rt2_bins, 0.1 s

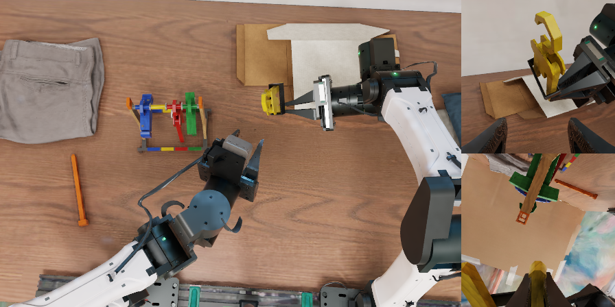R 367 -49 209, -3 95 -32, -90 -16 -39, 10. L 273 24 266, 91 -38 -16, -37 -92 10, 43. Camera 48 39 921, 29 2 -96, 6 -100 0

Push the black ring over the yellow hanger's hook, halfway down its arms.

0 128 129 130 129 132 124 255 128 129 136 123 137 139 140
